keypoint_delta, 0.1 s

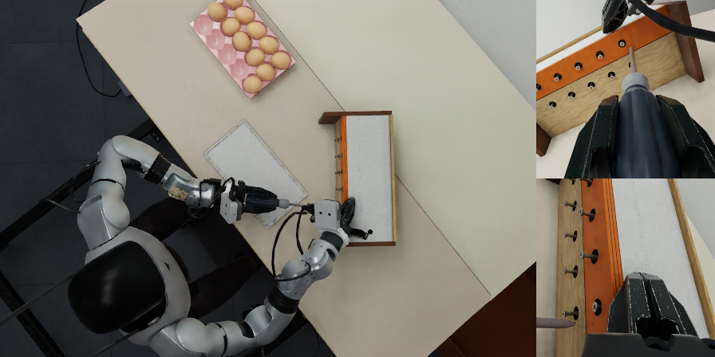R 182 1091 -10, 47 49 74, 81 -57 -13, 0. L 8 1126 -11, 99 0 -12, -11 43 -90, 26. Camera 1221, 0 100 4, 100 0 0

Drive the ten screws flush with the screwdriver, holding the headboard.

R498511498495509496496511496 L502497503504472528498516485
